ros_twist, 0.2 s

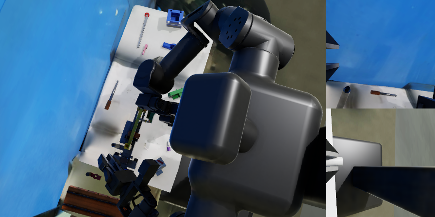R 93 -87 40, -65 -2 -76, -1 100 -2, 15. L 299 142 228, 78 -46 -42, -57 -24 -79, 22. Camera 124 99 1150, 6 -18 -98, -95 -32 0

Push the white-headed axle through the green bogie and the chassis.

right_twist: {linear: {x: 0.012, y: -0.003, z: -0.017}, angular: {x: 0.03, y: 0.10, z: 0.04}}
right_gripper: {position: 0.000}
left_twist: {linear: {x: 0.000, y: 0.000, z: 0.000}, angular: {x: 0.00, y: 0.00, z: 0.00}}
left_gripper: {position: 0.024}
